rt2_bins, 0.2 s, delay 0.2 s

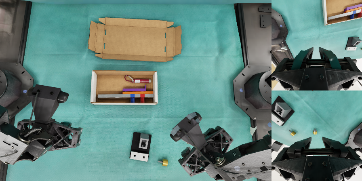R -180 -199 78, 17 -5 -98, 65 -75 15, 45. L -134 215 124, 17 -2 -99, -15 -99 0, 21. Camera -130 9 684, 20 -2 -98, 1 -100 2

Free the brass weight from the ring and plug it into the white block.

0 126 127 122 176 94 133 97 128 128 128 128 128 128 186
